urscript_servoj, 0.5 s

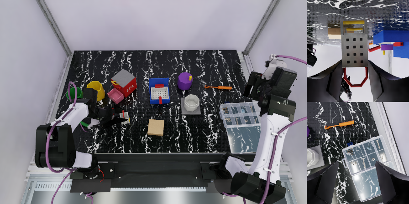R joints -22 59 72 -48 -6 -3, 267 -397 287, 78 -21 -58, -26 -97 0, 62. L joints 0 80 43 -43 38 -105, 246 170 95, 15 -63 -76, 98 19 3, 42. Camera -176 11 952, 51 1 -86, 0 -100 -1
servoj([-0.3874, 1.0223, 1.2580, -0.8464, -0.1047, -0.0459]) # right
rq_move(70) # right
servoj([-0.0086, 1.3950, 0.7535, -0.7464, 0.6697, -1.8262]) # left
rq_move(129) # left

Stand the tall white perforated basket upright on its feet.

rq_move(69) # right
servoj([-0.0055, 1.4505, 0.7005, -0.6185, 0.6803, -1.8133]) # left
rq_move(255) # left
